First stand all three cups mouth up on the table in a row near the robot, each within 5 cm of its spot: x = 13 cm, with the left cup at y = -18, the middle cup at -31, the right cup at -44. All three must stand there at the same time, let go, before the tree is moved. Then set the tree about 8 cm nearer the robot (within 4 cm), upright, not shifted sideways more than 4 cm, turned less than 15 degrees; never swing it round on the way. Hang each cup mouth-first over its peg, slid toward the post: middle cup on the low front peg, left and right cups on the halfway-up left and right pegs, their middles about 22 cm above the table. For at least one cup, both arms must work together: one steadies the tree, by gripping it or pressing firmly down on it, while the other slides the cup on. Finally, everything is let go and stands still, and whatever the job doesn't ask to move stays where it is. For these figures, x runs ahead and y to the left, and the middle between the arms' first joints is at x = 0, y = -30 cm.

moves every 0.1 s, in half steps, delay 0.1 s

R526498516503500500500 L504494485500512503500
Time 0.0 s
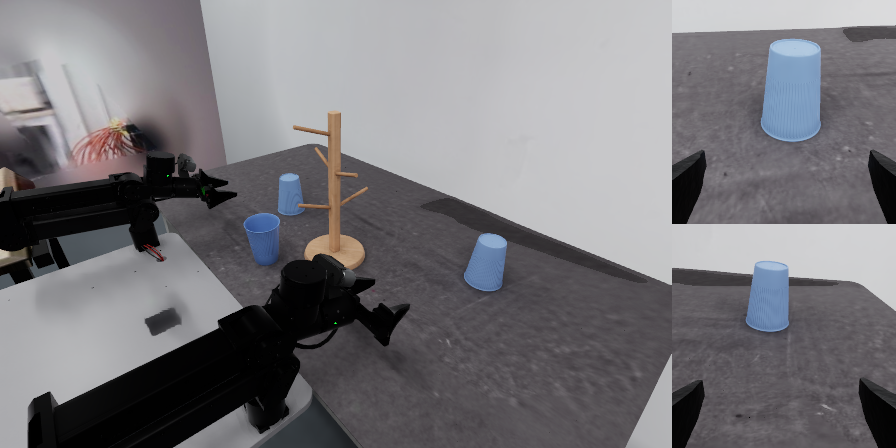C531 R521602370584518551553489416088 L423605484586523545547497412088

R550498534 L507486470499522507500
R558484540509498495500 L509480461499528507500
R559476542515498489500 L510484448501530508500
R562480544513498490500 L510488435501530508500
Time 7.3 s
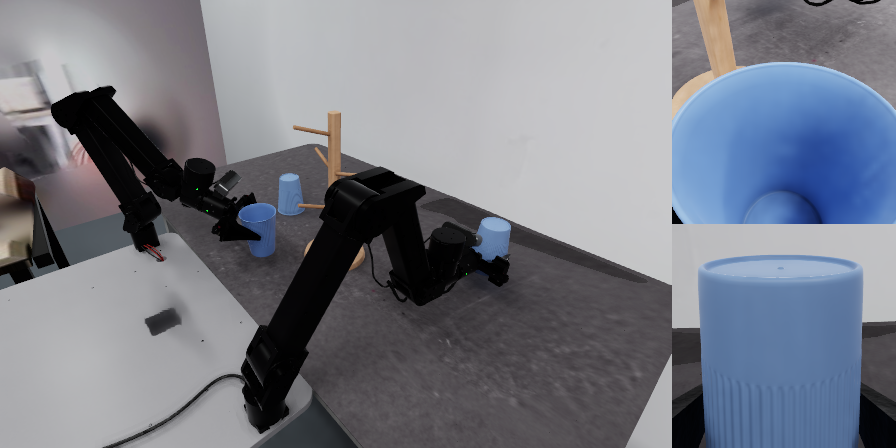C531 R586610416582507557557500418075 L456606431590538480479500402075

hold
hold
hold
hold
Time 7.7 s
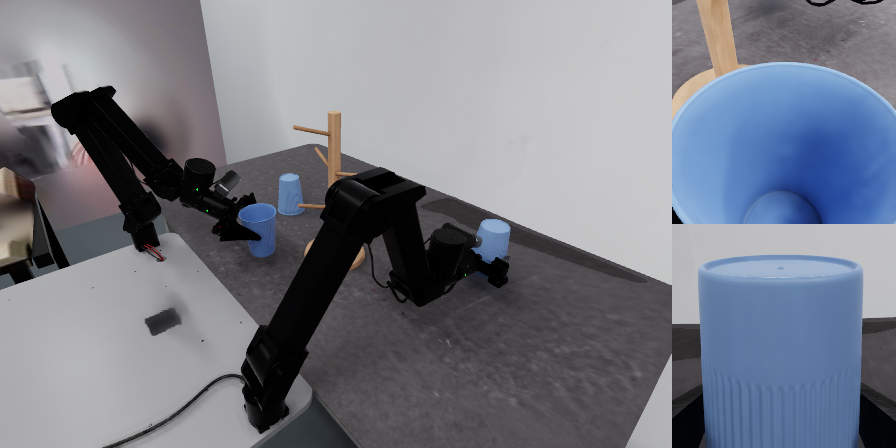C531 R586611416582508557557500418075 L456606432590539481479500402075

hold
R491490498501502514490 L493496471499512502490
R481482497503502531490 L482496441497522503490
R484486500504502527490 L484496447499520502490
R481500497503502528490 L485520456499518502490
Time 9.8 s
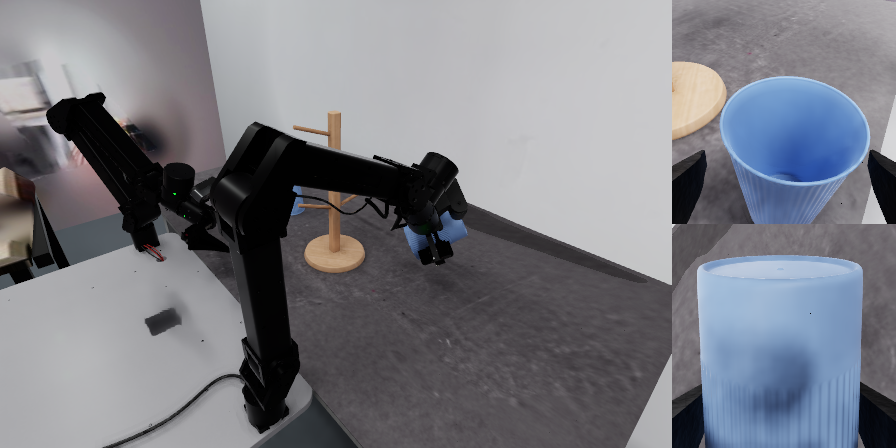C531 R546598410538574555518553417075 L442606421585536462461496408087

R447490495504504529490 L463512566503496503500
R449490496503502528490 L469510565
R447492495503502528490 L474508562503502500500
R445492494503502528490 L477514565501502498500
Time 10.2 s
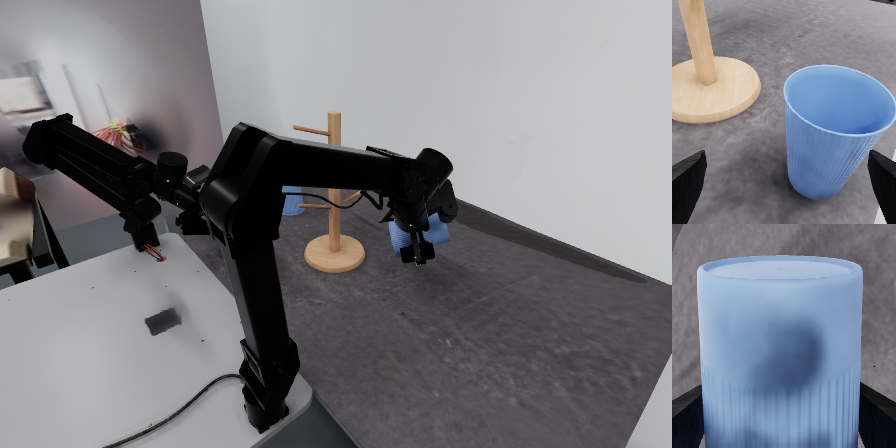C531 R537597409525579556507556418075 L437604434588534467466496406087

R445490494503502528490 L482516563501502498500
R445492494503504528490 L486512561501504496500
R445492494503504528490 L490512562499504494500
R445494494503502528490 L491510558499506494500
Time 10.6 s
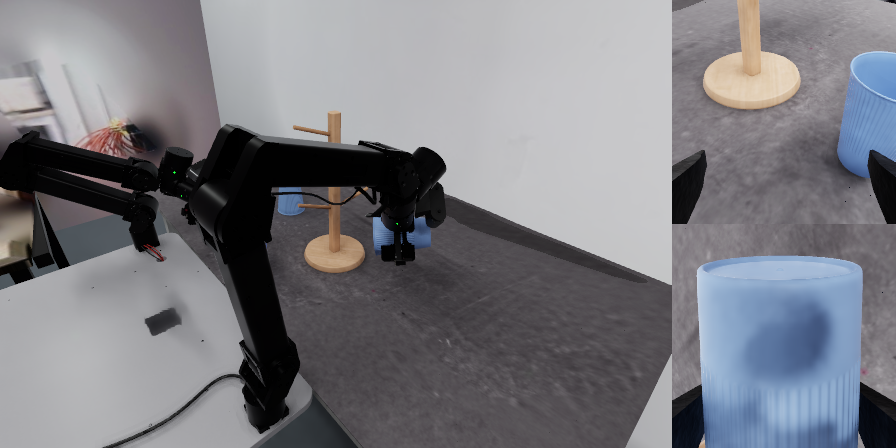C531 R527596408511581557495558419075 L435605449590533470470496405087

R444496492503502531490 L495506559502506491500
R442498491503502531490 L500504562502504488500
R442498491501502530490 L503500562503504487500
R442498491501502530490 L506500562503504487500
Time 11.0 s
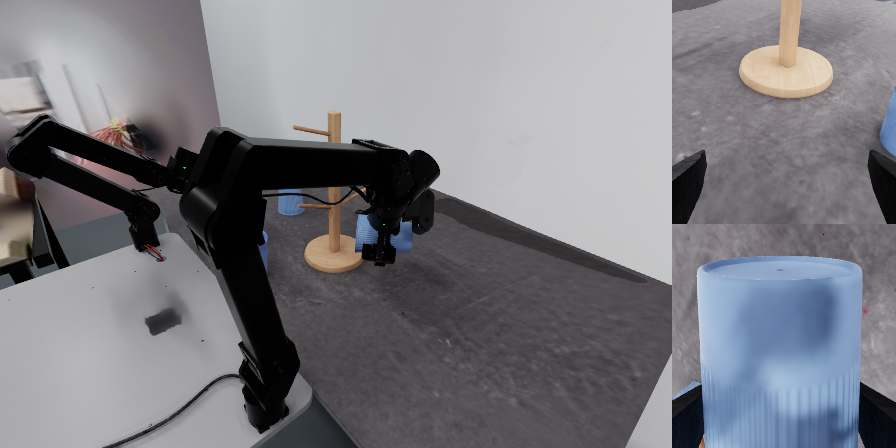C531 R517595406497581559483558420075 L434608463591530471471495404087

R442498491501502530490 L506504565503504487500
R444498492501502530490 L506506565503502487500
R444498492501502530490 L509506565503500487500
R444500492503502531490 L511508564502500488500
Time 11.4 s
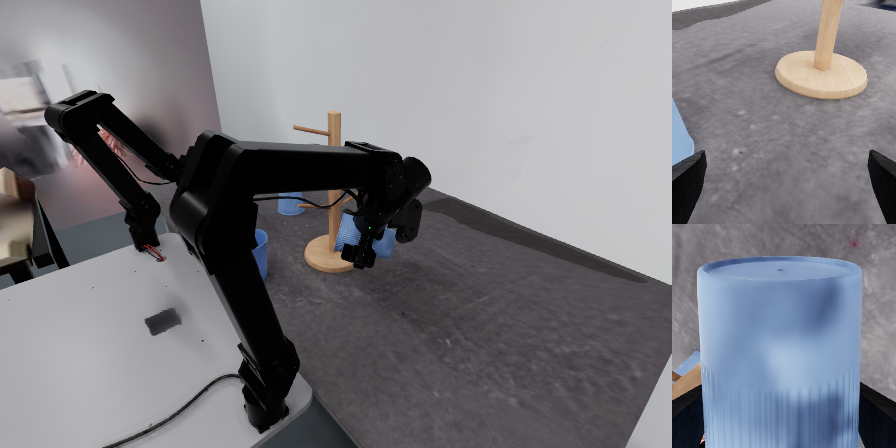C531 R507595405483578560472555421075 L436610477593525472473495404087

R445500494503502531490 L511510564502500488500
R447498492501502530490 L513512563500500487500
R447498492501502530490 L516514562500500487500
R447500492503502531490 L516514562499500489500
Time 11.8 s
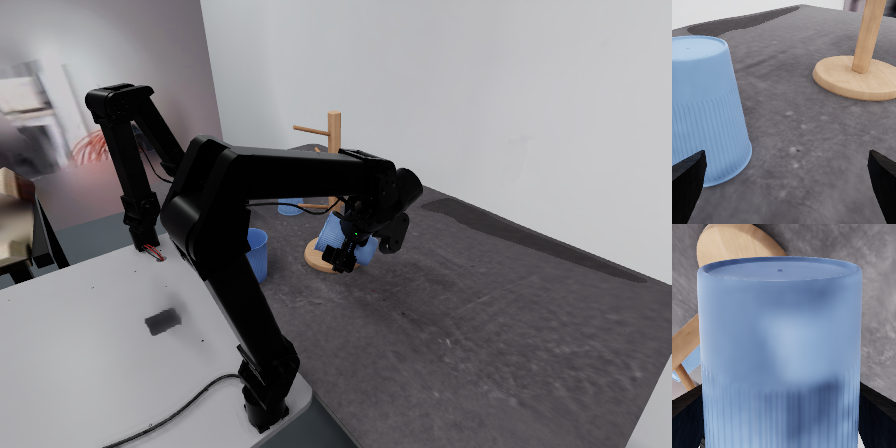C531 R497595403470573562461550422075 L439613491595519475475498403087

R448500493503502531490 L521518559496498486500
R448498493503502531490 L525522557496496483500
R451498493501502530490 L526518556497494482500
R447500492502502535490 L516506531497496487500
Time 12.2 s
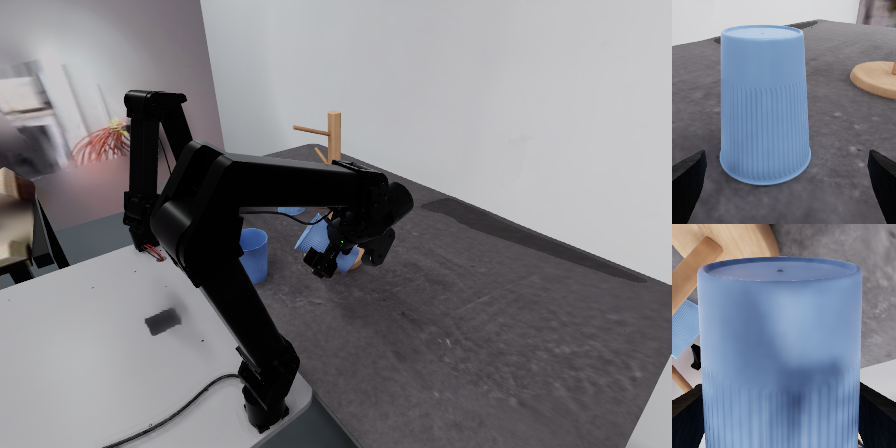C531 R488596402458565563452543424075 L443618504597511478478499402087

R440502491504504542490 L502498507
R438504493504504545490 L498500496
R441502495505504544490 L497506495
R447504495505504544490 L497506495
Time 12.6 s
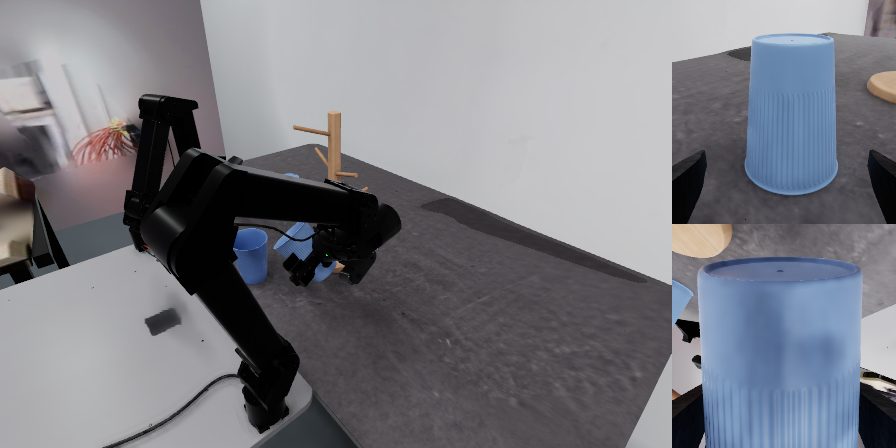C531 R479598401446553565442532425075 L445618507598507480480500402087

R454502496504502542490 L495506493
R470498498504502529490 L495506493
R476498498504502527490 L495506493
R476500498504502527490 L496506492
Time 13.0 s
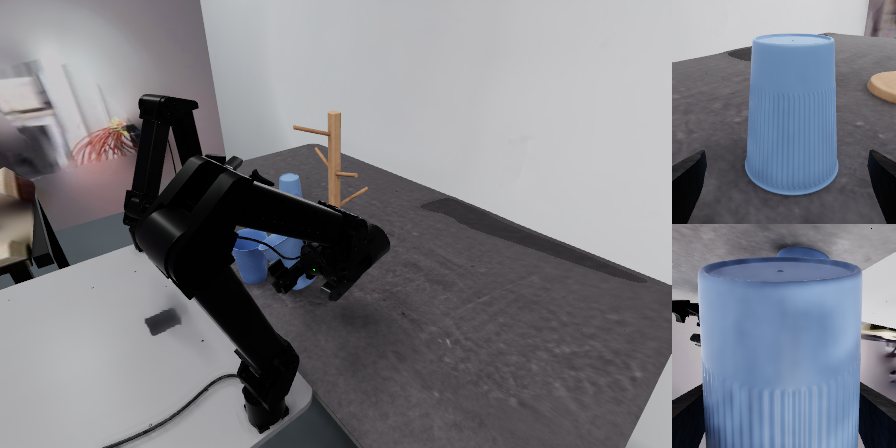C531 R470600400436537567434518427075 L445618507598507480480500402087

R476500498503502528490 L496506492
R483498499503500521490 L498506493
R487498500502500520490 L497506495
R486500498500500521490 L497506495
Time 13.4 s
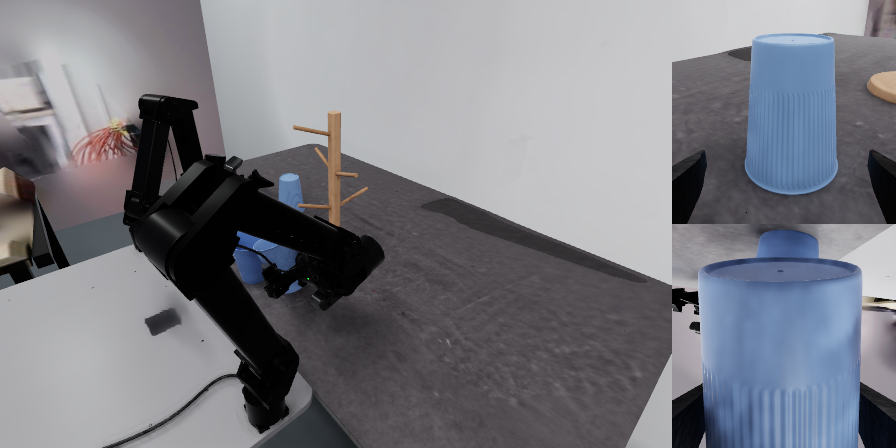C531 R467602399433528569431511428075 L445618507598507480480500402087

R484502497501502524490 L498506493
R486500498504502524490 L498506493
R490496499503500518490 L497506495
R494492501502498510490 L497506495
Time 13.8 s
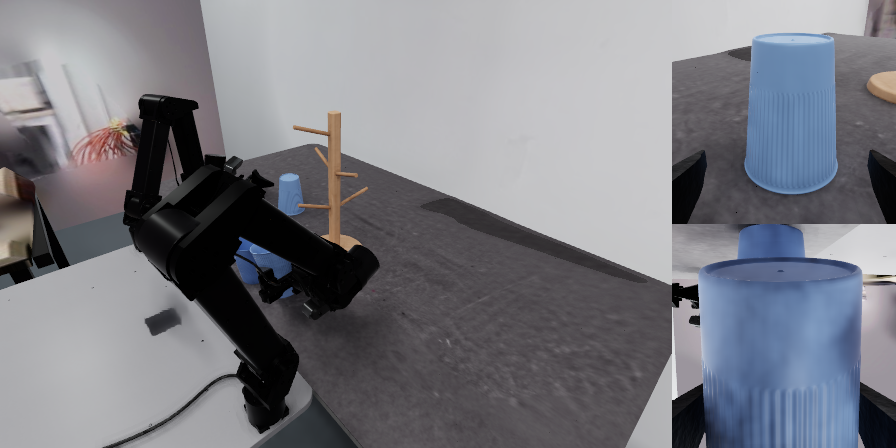C531 R465603399431518570430503429075 L445618507598507480480500402087

R496494499499498507490 L498504493
R496496499 L498504493
R496494499 L497506495
R496494499 L497506495
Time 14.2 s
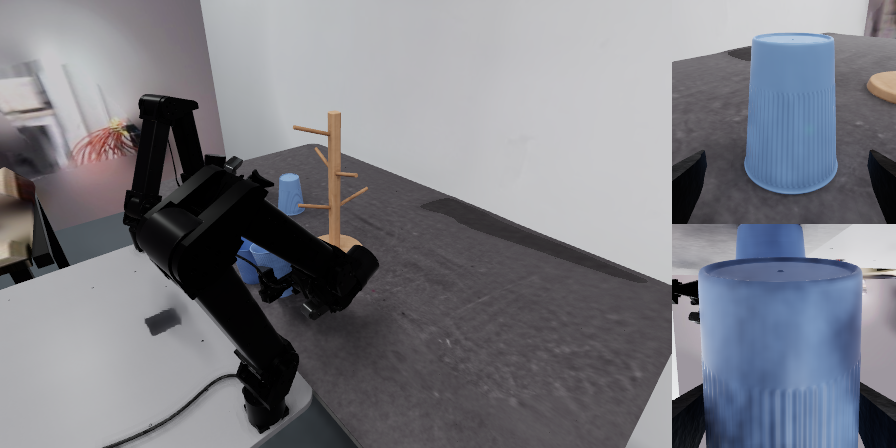C531 R464603399430517570430502429075 L445618507598507480480500402087

R497494497 L497504495
R497494497 L498504493
R497494497 L497504495
R497494500 L497504495
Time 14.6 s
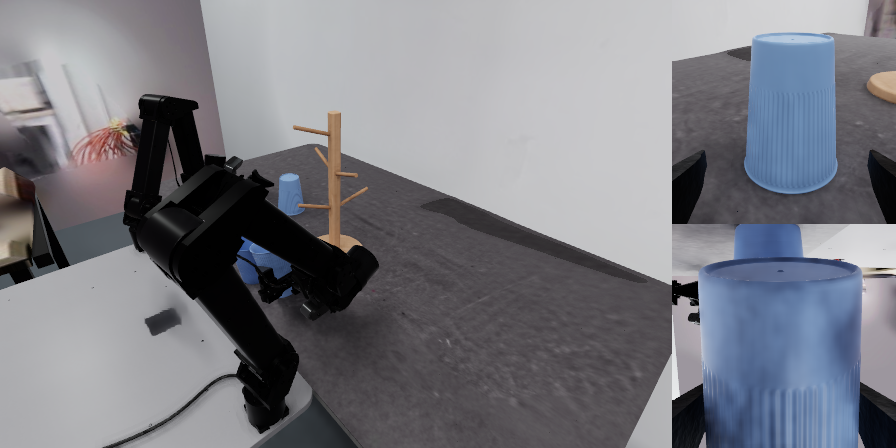C531 R464603399430517569430501429075 L445618507598507480480500402087

R497494500 L498504493
R498494499 L498504493
R497494497 L497504495
R497492497 L497504495
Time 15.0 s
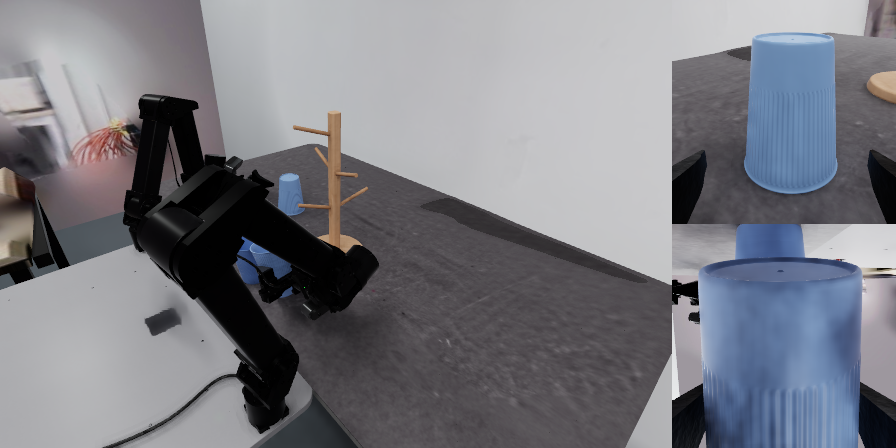C531 R464604399430516569430501429075 L445618507598507480480500402087

R498492499 L498504493
R498492499 L498504493
R498510499 L526508488
R500530497 L555512481
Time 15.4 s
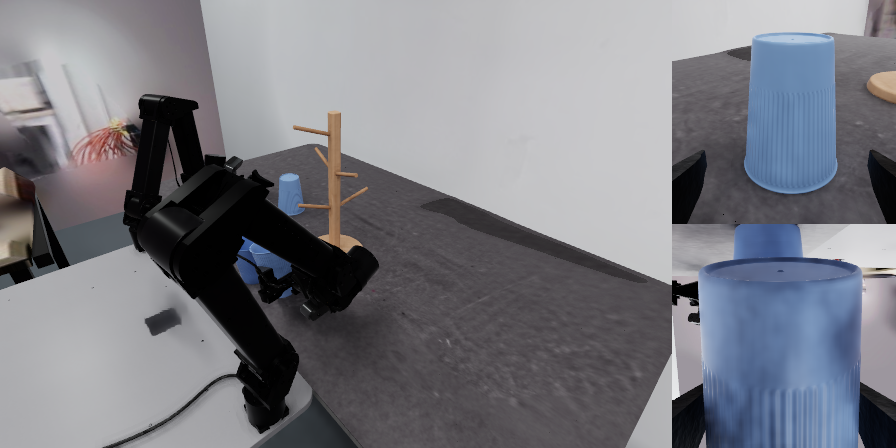C531 R464604399430516569430500429075 L446618507598507479479500402087

R501532496 L557510485
R500524497 L556514489
R497522497 L563520487
R498512499 L543516489
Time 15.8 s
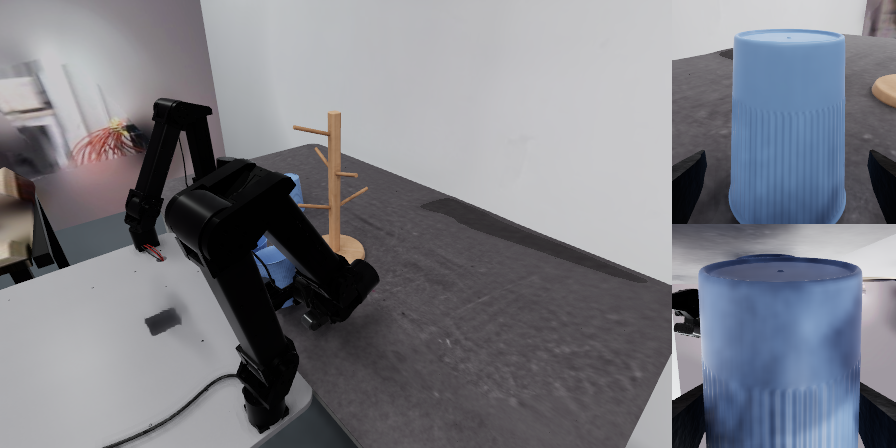C531 R465610398430517569430500429075 L457620503597507478478500402087

R498506499 L534510494
R498508499 L535512495
R498506499 L530512492
R498502499 L515508494
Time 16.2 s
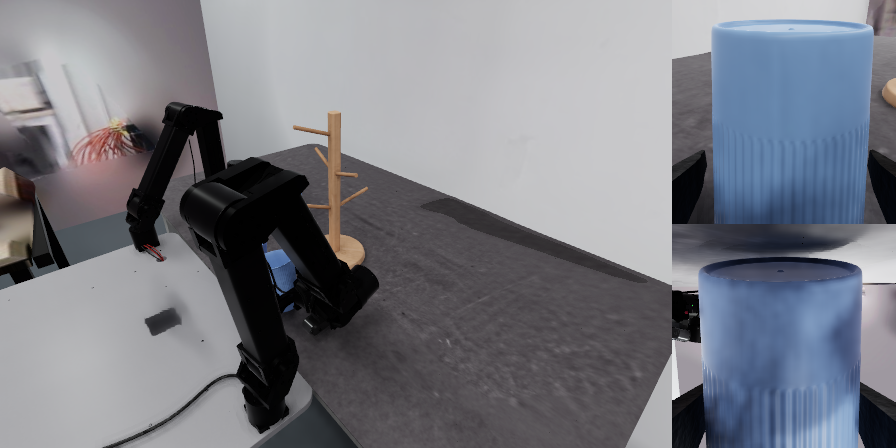C531 R465613398430517569430500429075 L464621502597507479479500402087

L506506499
L501506498
R497500497497500500514 L498506499497500503478
R497500497497500500513 L498506499497500503478
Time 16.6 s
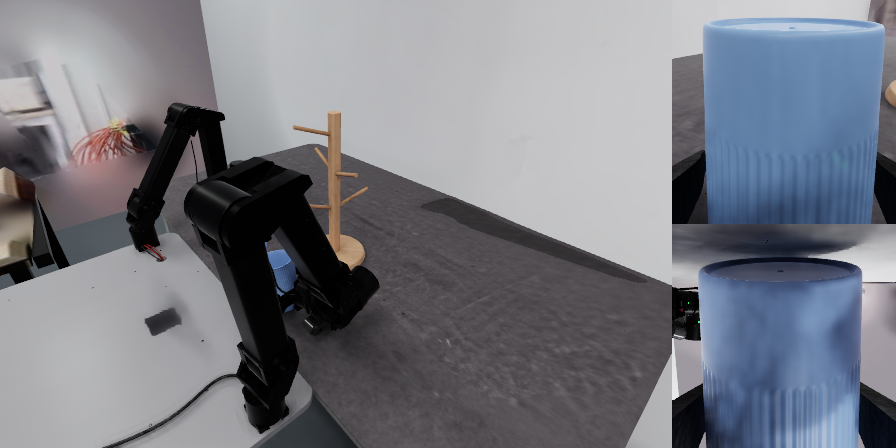C531 R465613399430515569430501429077 L466622502597507479479499402082

R497500497497500500509 L498506499499500502489
L498506499499500502490
L498506499499500502490
L498506499499500502490
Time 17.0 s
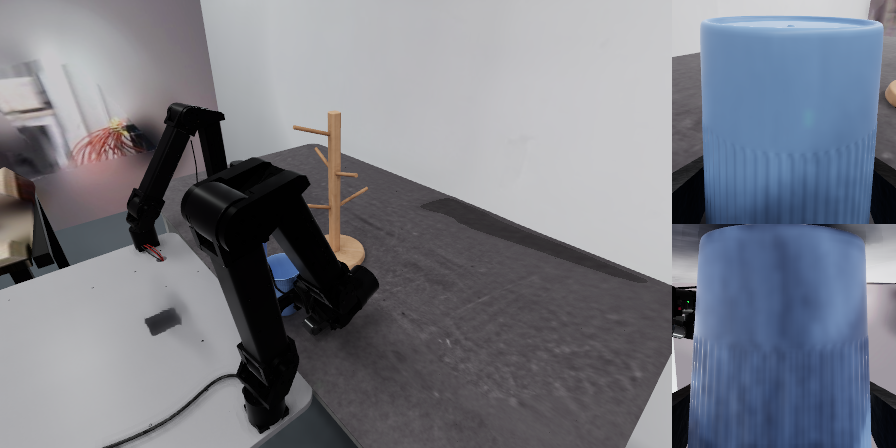C531 R465613398430516569430502429087 L466622502597507479479499402076

L498506499
R512500486494500498500 L498506499
R526498475491500492500 L498506499
R530492458486500488500 L498494499
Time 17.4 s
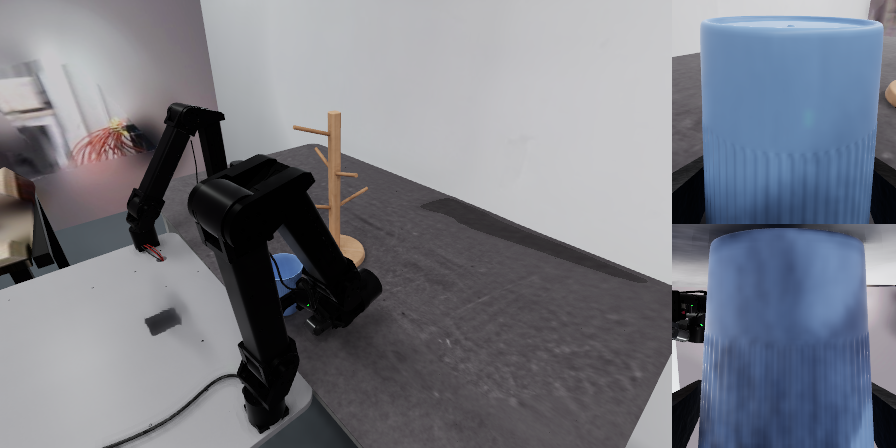C531 R467613398430518569429500429087 L466622502597507479479499402076

R527488455487498484500 L498486499
R521486463490496487500 L498482499
R516486472492496491500 L497474497
R512486479492496494500 L495470496
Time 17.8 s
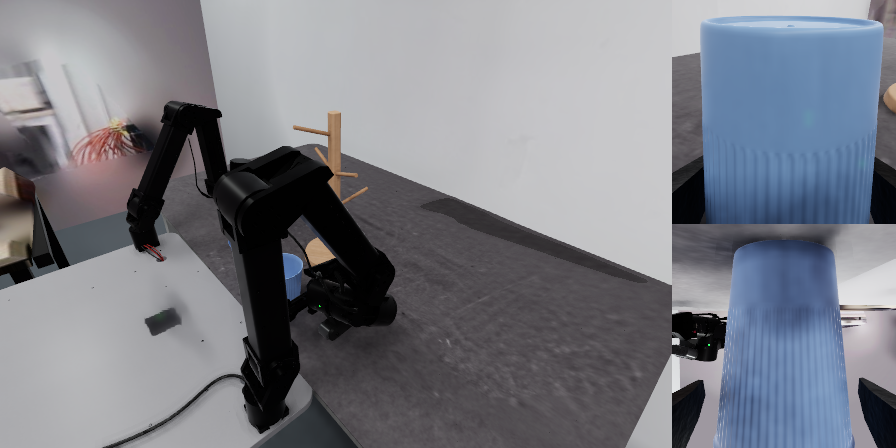C531 R473611391433530568429501430087 L466620502597508479479498402076

R508486484494496495500 L497470497
R507488485494498498500 L497476497
R506490487 L497480497
R506490490496500499500 L497482497
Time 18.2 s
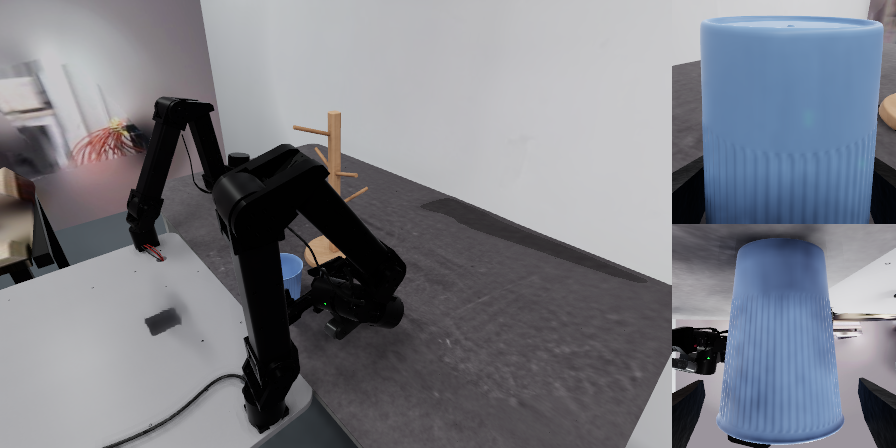C531 R475610388433534566430501429087 L466616501597508479479498402076

R505490491495500496500 L497482497
R506490492 L497482497
R506490492496498499500 L497484497
R502494494 L498490499
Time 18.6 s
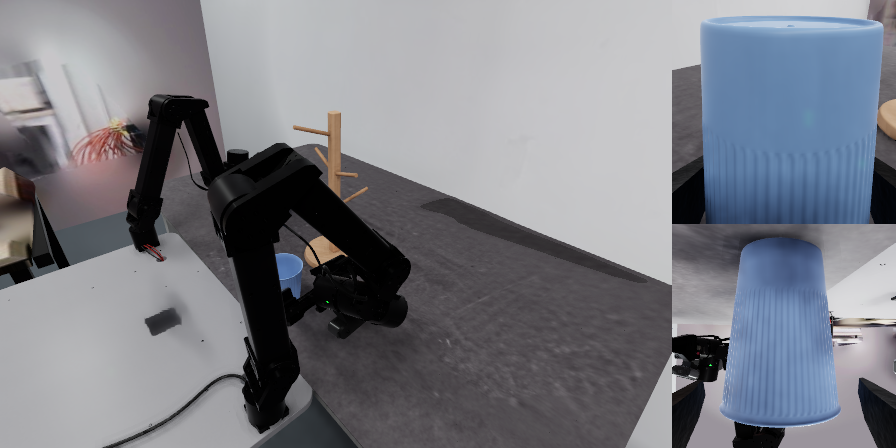C531 R477608387434537566430502429087 L465612501597508479479498402076

R498496496 L498494499
L498496499
L498494499
L498494499
L500494500
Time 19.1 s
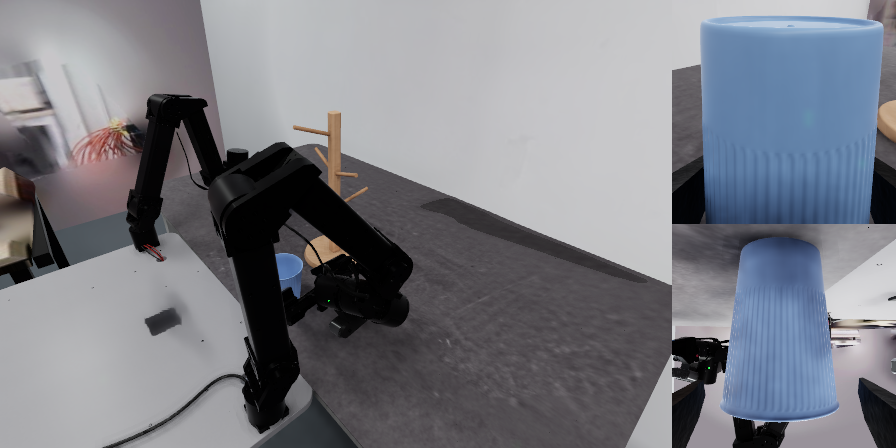C531 R477608386434538565430501428087 L465612501597508479479497402076

L500496500
L500494500
L500494500
L500494500
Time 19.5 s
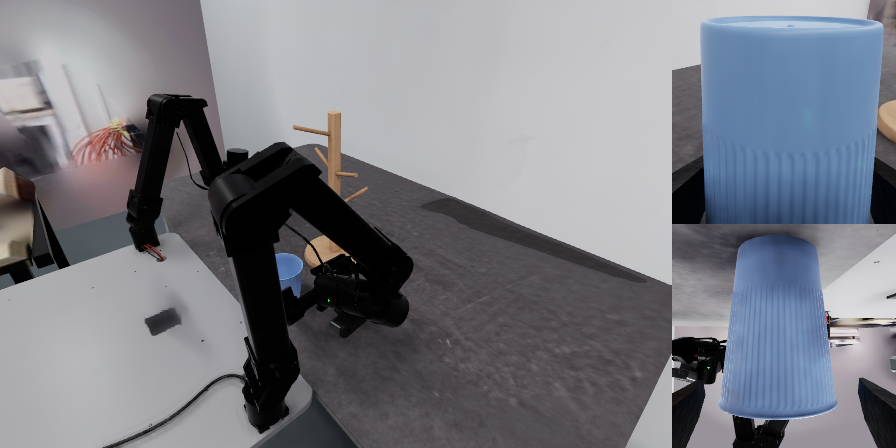C531 R476607386434538565430501428087 L465612501597508479479497402076

L500494500
L500494500
L500494500
R510496501510496488500 L497484495488498508490
R519490503521492475500 L493476489475498518490
R523488504524488468500 L493476484465496523490
R522488502525486466500 L491484480461496528490
R522488505527486465500 L488482477461496528490
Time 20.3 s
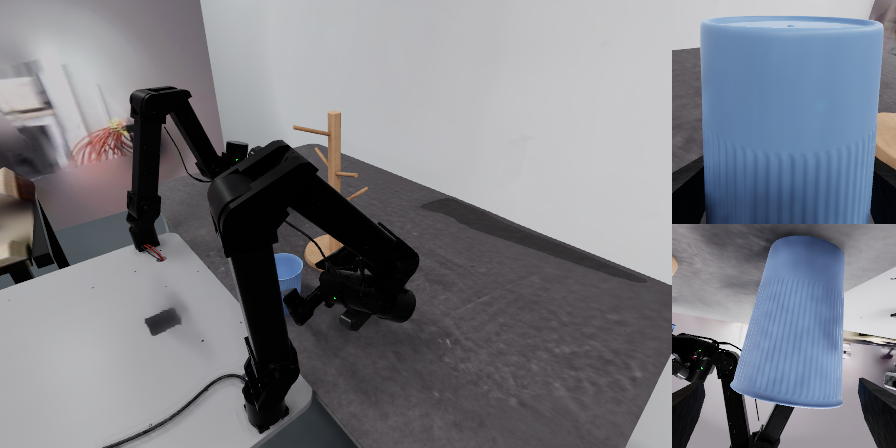C531 R480606387436540566435519426087 L464608499597515479482481404076

R520488507527486465500 L488482477461496528490
R522490508528486466500 L489482475463496526490
R524492509528486466500 L487482471463496526490
R524492509527486465500 L486482470461496525490
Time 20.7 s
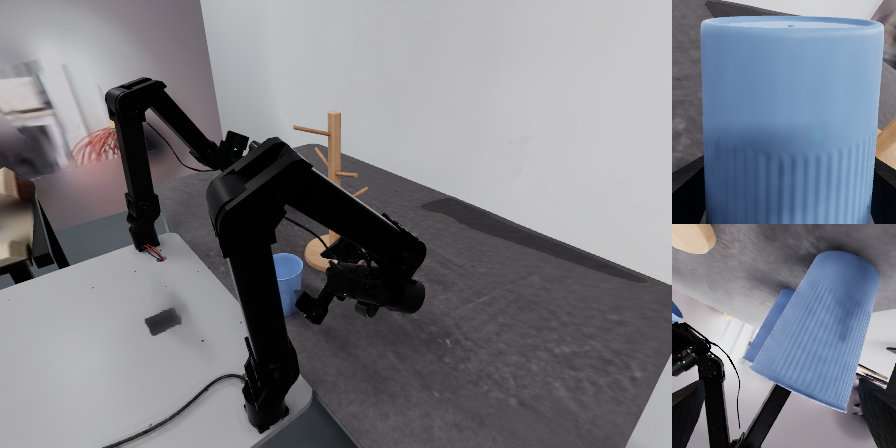C531 R484603388439542567447541426087 L462605495594525477489458410076

R524492512528488463500 L486480470462494523490
R525494513528488463500 L484480469464494525490
R528494516531488463500 L484480466464496525490
R529494519531488463500 L483482465464496525490
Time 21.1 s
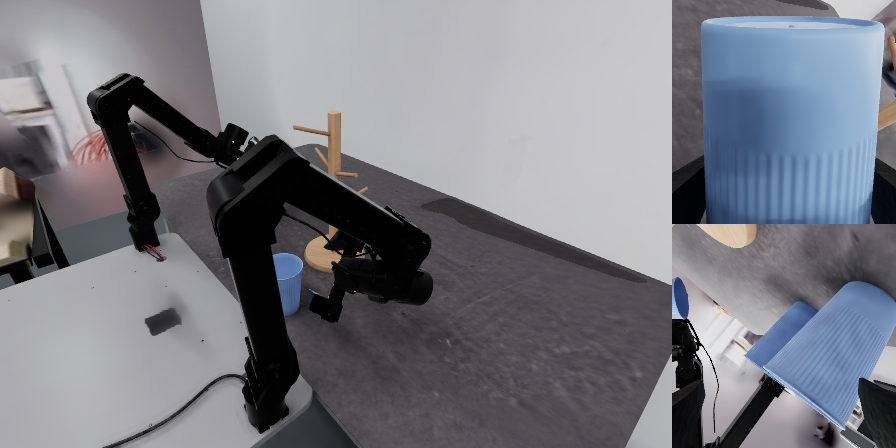C531 R488602389443544569467564431087 L459601488589535472502434425076

R527492520531488463500 L481482463464496525490
R526492522531486463500 L482482462464496525490
R526494522531486463500 L481482461464496525490
R525494523532488462500 L481484461465496523490
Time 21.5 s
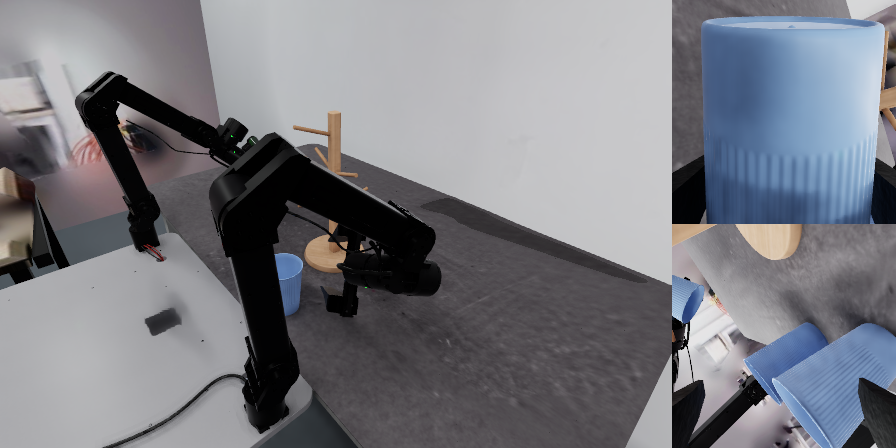C531 R492601392446545572488580441087 L455599481583542465517420443076

R525494523532488462500 L481482461465496523490
R525492526534486463500 L481484458465496523490
R525494526534486463500 L479484456464496522490
R525494526532486462500 L480484455462496523490
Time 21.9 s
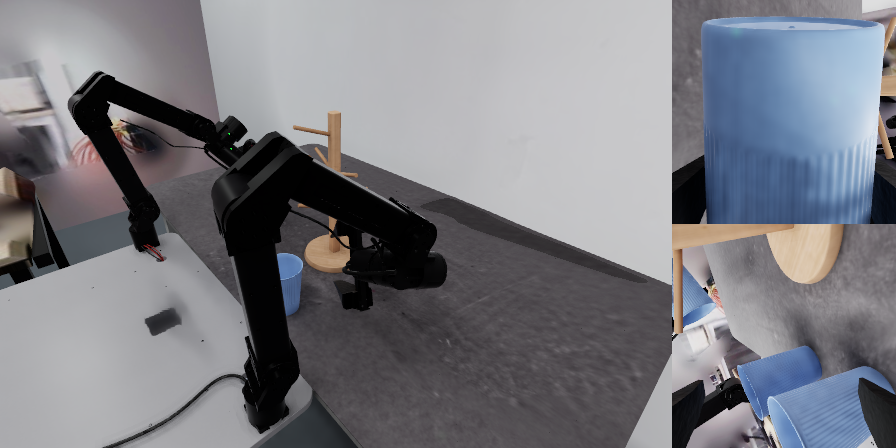C531 R496600395450543575510589455087 L451598473577547457533413463076

R525494526532488462500 L482482456464496522490
R524494528532488462500 L480484455464496522490
R523494529532486462500 L479484456462496520490
R521496528534486463500 L479486456462498520490
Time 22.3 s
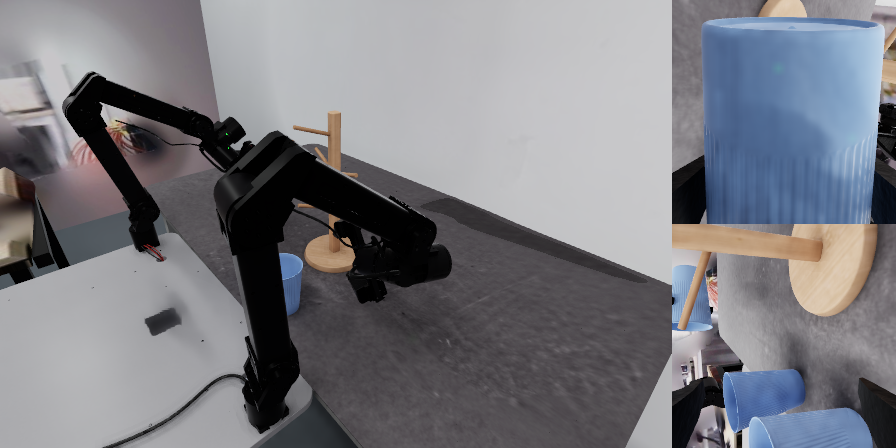C531 R500600399453542578533590472087 L447596465571548449548414485076

R521494528535486461500 L480490455461498522490
R521494528533486460500 L480492455462496523490
R518496528532486462500 L479494456462496523490
R518496528534486463500 L479494456461496522490
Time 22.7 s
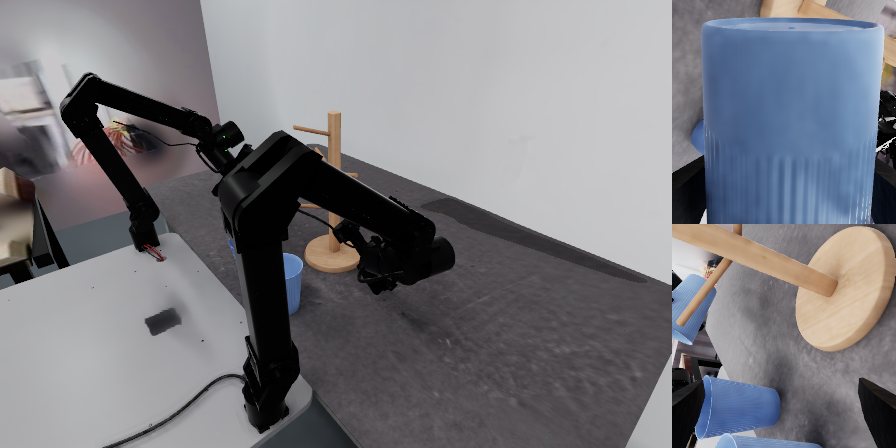C531 R502600403455539580552585488087 L443596459566546441560420504076

R517496527534486463500 L479496456461496522490
R514498527532486462500 L481496461461496522490
R514498527532486462500 L482498462462496523490
R514498527534486463500 L482500462462496523490
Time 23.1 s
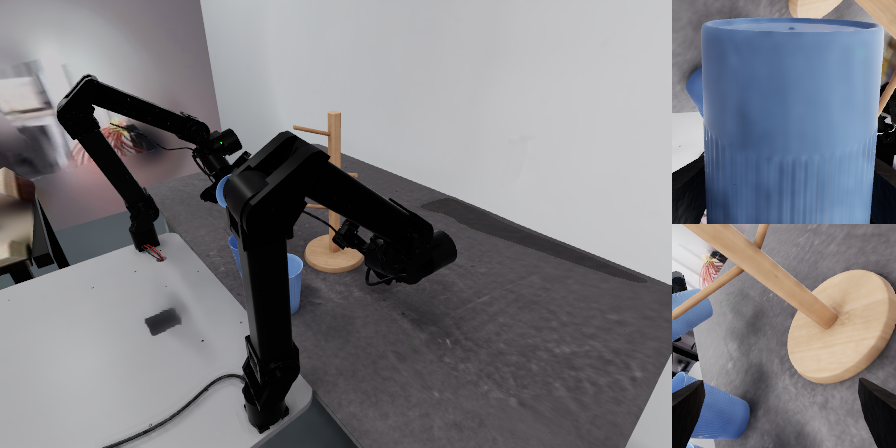C531 R505601407456535583571570508087 L439597450561541432572436526076

R511498527534486463500 L483500465461496522490
R509496526532484462500 L486500467461496522490
R508496525533484460500 L486500467461496522490
R508498525533484460500 L486502470461496522490
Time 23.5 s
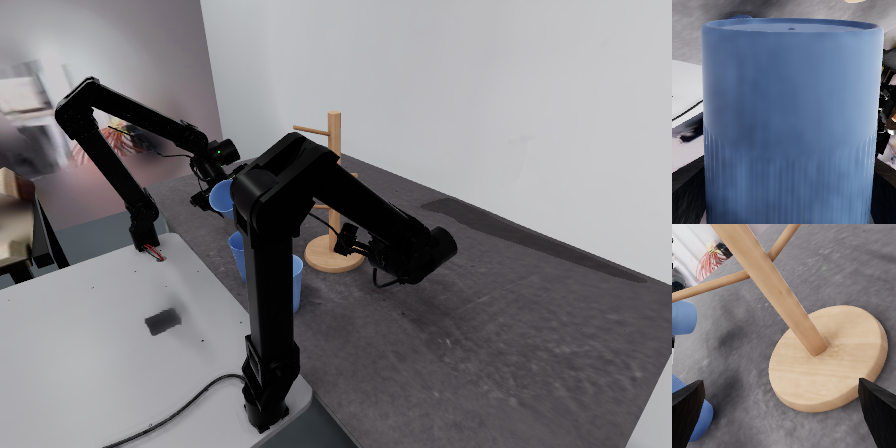C531 R507602411456530585583550525087 L436599444557533425580457541076

R505496525534486463500 L488502474462496520490
R502496517523490475500 L494498485474498512490
R501496514521490478500 L496498486477500512490
R501498514521490478500 L494500485477500512490
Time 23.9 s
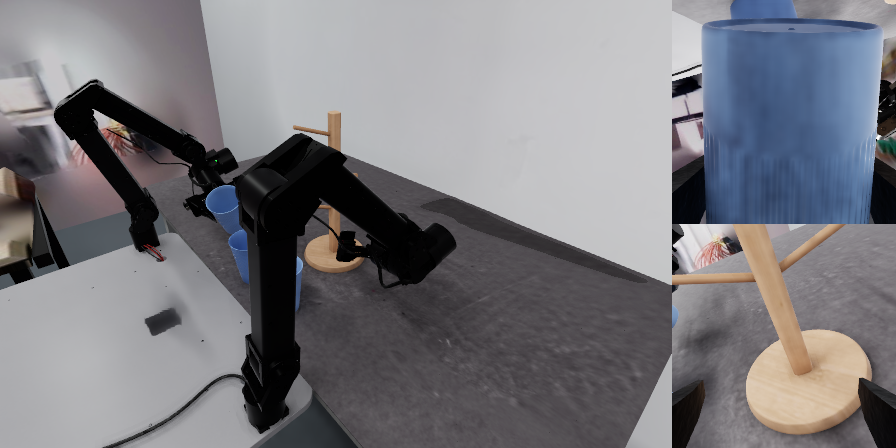C531 R508602415456527586589529536087 L434600440555526421583476550076

R500498516522490477500 L493502484476498514490
R499494510517492483500 L496496492484498507490
R499496510516492484500 L498496493482500506490
R498496512518490481500 L495500491478500510490
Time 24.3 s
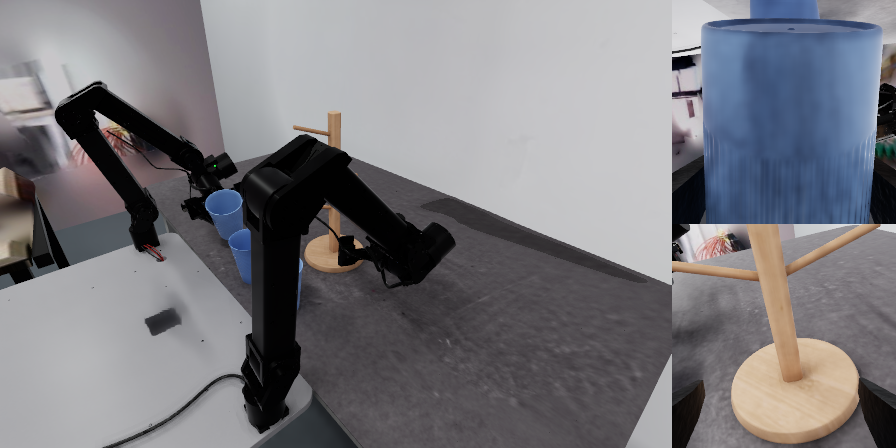C531 R509603416455525586589516542087 L433602438555521419584489554076

R498496514521490478500 L493504489476498514490
R498494512518492481500 L496500492480500509490
R499494507512494489500 L499494494487500503490
R497496503508496496500 L498492496
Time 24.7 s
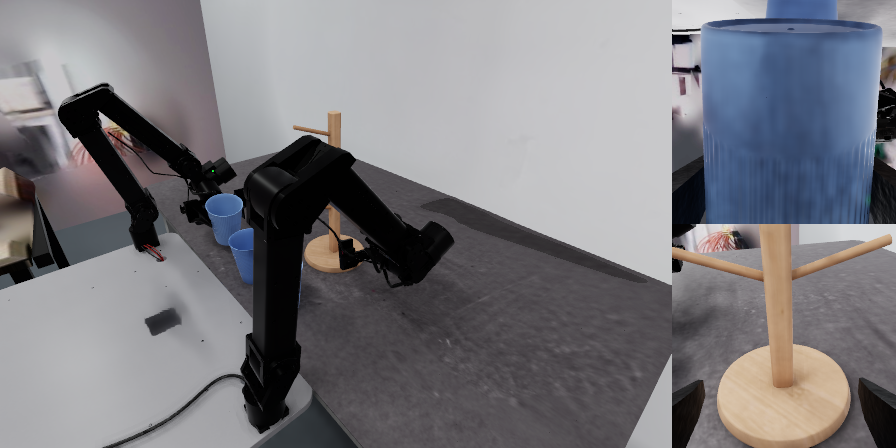C531 R509603418455523586589503546087 L432604437555516418583501556076

R497496503507496498500 L498492496
R497494503507496498500 L498492496
R497494503506496499500 L497492497
R497494503 L497492497
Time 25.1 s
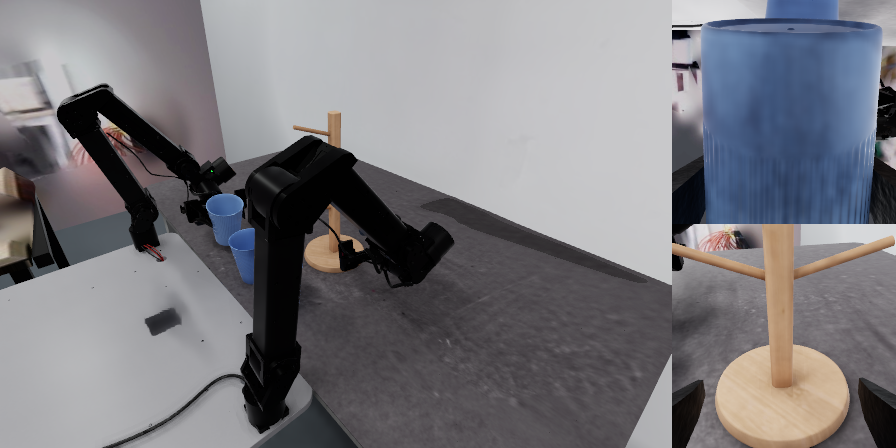C531 R509604418454523586588502547087 L433604437555515418583502556076

R497494503 L497492497
R497494503 L498492499
R497492503 L498492499
R497492503 L498492499
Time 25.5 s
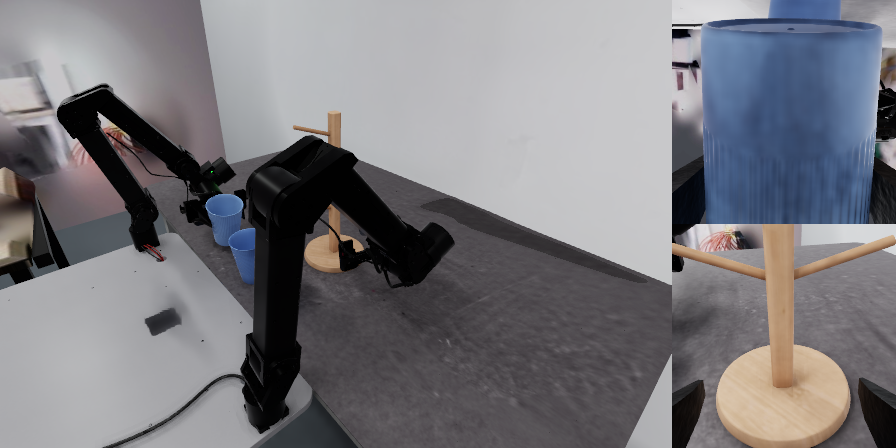C531 R509604418454523586588502547087 L432604437555515418583503556076

R497494503 L498492499
R497494503 L498490499
R497494503 L500492497
R497494503 L501494498
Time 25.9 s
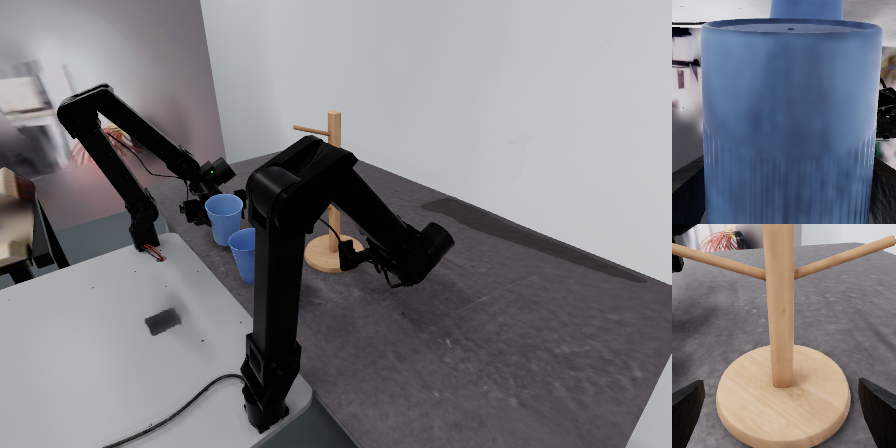C531 R509604418454523586588502547087 L432603437555514418583503556076

R499494504 L498494499
R500496503 L497496497
L498496499
R500496500 L498496499
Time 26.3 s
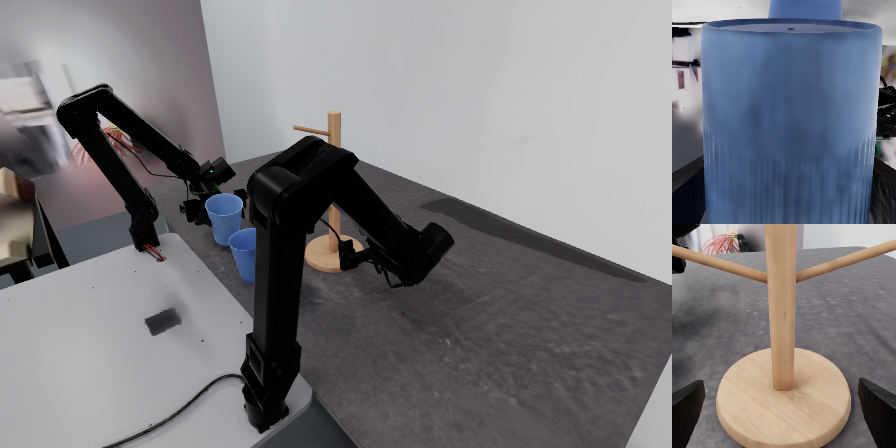C531 R508603418453521586588501548087 L432603437555514418583503556076

R500496500 L498496499
R500496500 L498494499
R502496501 L498494499
R502496501 L498494499
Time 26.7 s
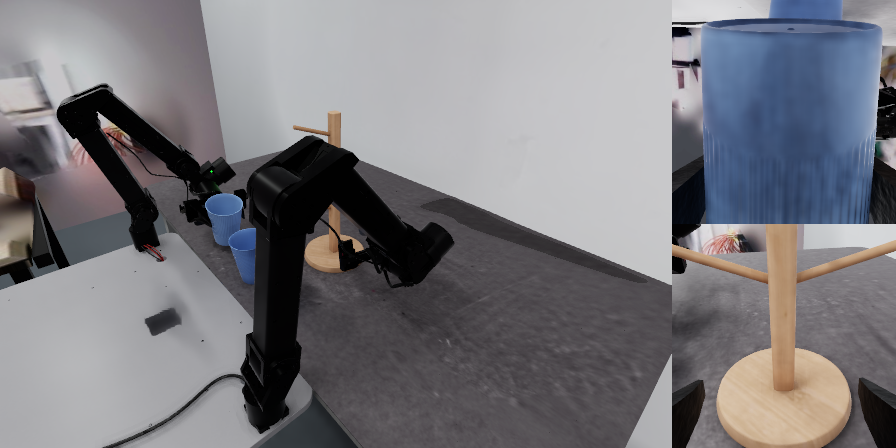C531 R508603418453521586588501548087 L432603437555514418583503556076

L500494500
L500494500
L500496500
hold
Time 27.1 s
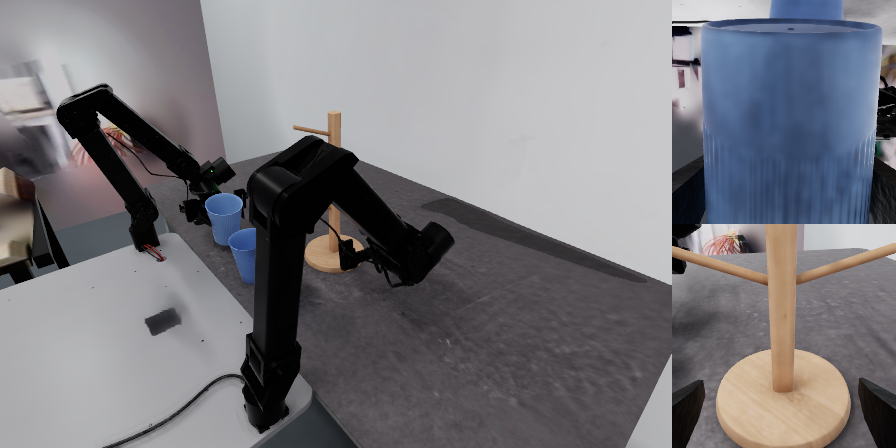C531 R508603418453521586588501548087 L432603437555514417583503555076

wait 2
L501520498
L503542497
L501544498
L501534498
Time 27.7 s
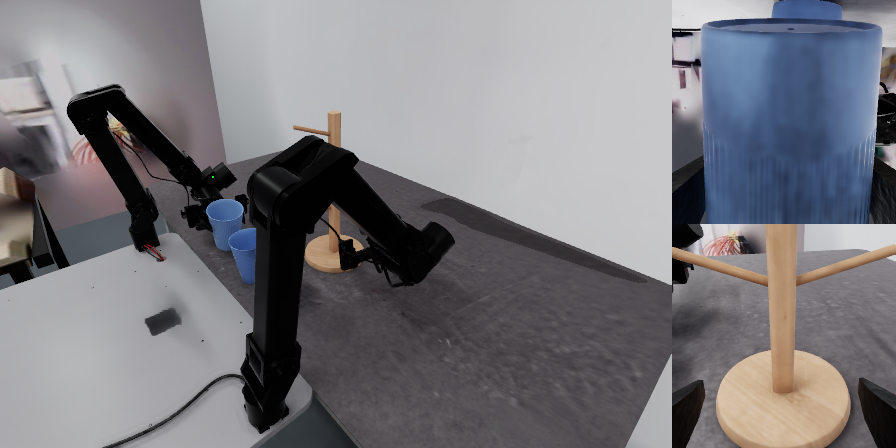C531 R508603418453521586588501548087 L432608437554513417583503555076

L500526500
L500520500
L498512499
L498508499
